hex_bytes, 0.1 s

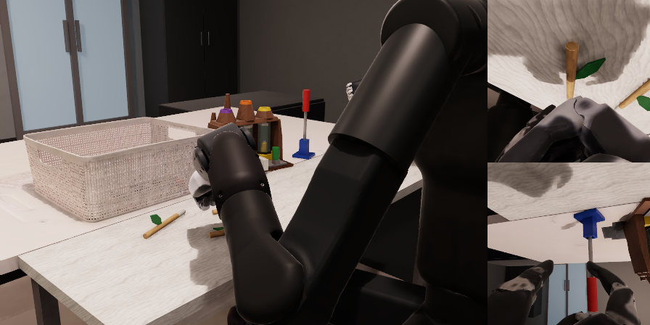R 272 234 1194, -37 65 66, -87 0 -49, 33, tips 7 92 171, 8 147 180, -12 101 122, -23 102 122, -37 101 124. L 1 317 784, 61 75 26, -41 1 91, 28, tips 29 108 163, 31 160 168, 30 111 106, 50 114 101, 65 118 97. Camera 357, 0 28 96, 100 0 0

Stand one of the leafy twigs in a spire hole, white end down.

8008008008008008009088008008008008008008008008008008008008008008007F77F580E8098097F7B6A800800800800800800800800800800800800800800800
